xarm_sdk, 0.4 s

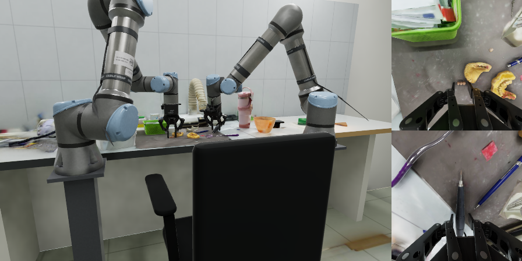R 457 -182 17, 28 -19 -94, 57 82 0, 42. L 361 108 15, 0 0 -100, -6 -100 0, 37. Camera -856 351 316, 93 -29 -22, -29 -96 0
right.set_servo_cartesian([456.9, -182.2, 16.6, -180.0, 19.9, 145.4])
right.set_gripper_position(405)
left.set_servo_cartesian([360.5, 107.9, 14.8, 180.0, 0.2, -3.5])
left.set_gripper_position(359)

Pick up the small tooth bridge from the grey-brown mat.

right.set_servo_cartesian([456.3, -184.0, 15.6, -179.8, 19.9, 145.4])
right.set_gripper_position(406)
left.set_servo_cartesian([361.3, 108.3, 13.4, 180.0, 0.2, -3.5])
